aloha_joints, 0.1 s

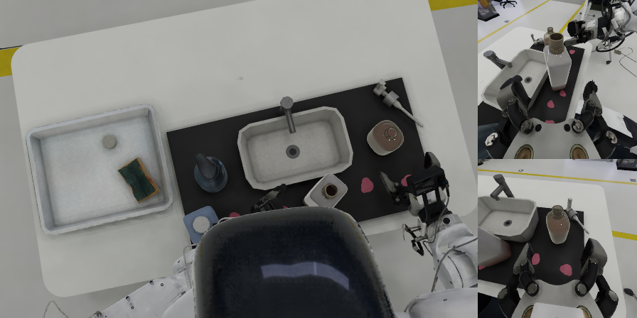R joints -80 -10 9 -103 -16 21 -52, 283 -353 103, 91 22 -35, 23 -97 0, 99. L joints 82 -61 -22 -106 79 3 -6, 216 -112 150, 40 -86 -32, -90 -43 0, 107. Camera 160 20 1348, 15 -2 -99, -16 -99 0
[1.434, -1.064, -0.384, -1.856, 1.383, 0.055, -0.109, 0.89, -1.399, -0.180, 0.162, -1.799, -0.272, 0.363, -0.911, 0.82]

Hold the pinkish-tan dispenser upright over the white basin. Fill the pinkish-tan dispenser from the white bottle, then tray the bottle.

[1.429, -1.074, -0.381, -1.832, 1.384, 0.046, -0.096, 0.89, -1.399, -0.180, 0.162, -1.799, -0.272, 0.363, -0.911, 0.82]
